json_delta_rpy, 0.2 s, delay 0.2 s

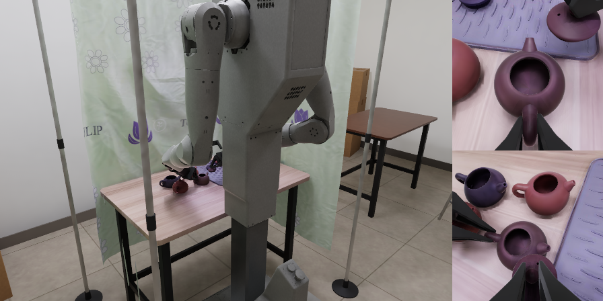R 419 -100 103, 60 45 -66, 43 -88 -20, 12. L 437 -2 54, 15 -72 -68, -98 -21 1, 13. Base. Camera -937 842 793, 75 -57 -34, -61 -80 0

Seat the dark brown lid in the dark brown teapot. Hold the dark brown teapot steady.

{"right": {"position": {"x": 2.6, "y": 3.7, "z": 1.1}, "rotation": {"roll": 0.2, "pitch": -0.1, "yaw": 0.0}, "grip": 0.00}, "left": {"grip": 0.04}}
